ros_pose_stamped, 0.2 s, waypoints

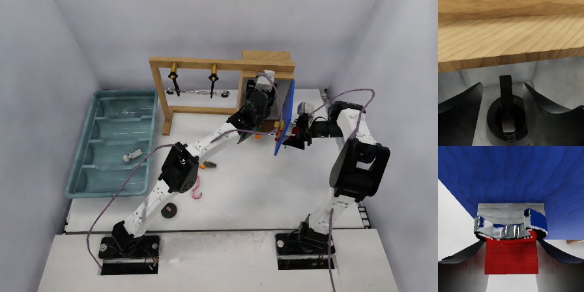R 342 -258 185, 22 91 -36, 97 -23 0, 46. L 529 -177 247, 97 -24 1, -24 -97 3, 51. Camera -167 10 942, 53 -2 -85, -2 -100 1
right_pose: {position: {x: 0.3422, y: -0.2576, z: 0.1845}, orientation: {x: -0.649, y: -0.511, z: -0.443, w: 0.349}}
right_gripper: {position: 0.0460}
left_pose: {position: {x: 0.5286, y: -0.1768, z: 0.2466}, orientation: {x: 0.700, y: -0.077, z: 0.704, w: 0.096}}
left_gripper: {position: 0.0515}

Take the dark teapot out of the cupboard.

right_pose: {position: {x: 0.3422, y: -0.2574, z: 0.1845}, orientation: {x: -0.649, y: -0.511, z: -0.442, w: 0.348}}
right_gripper: {position: 0.0008}
left_pose: {position: {x: 0.5275, y: -0.1817, z: 0.2309}, orientation: {x: 0.703, y: -0.081, z: 0.700, w: 0.098}}
left_gripper: {position: 0.0523}
